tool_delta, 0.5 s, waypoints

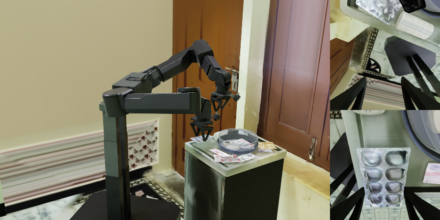R 177 759 1699, -2 100 -1, 51 0 -86, 63. L 286 675 1879, -8 99 6, -61 0 -79, 54. Base. Camera 804, 0 34 94, 100 0 0

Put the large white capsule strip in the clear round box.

R494530449499504515495 L500500500500500501501 B500500500
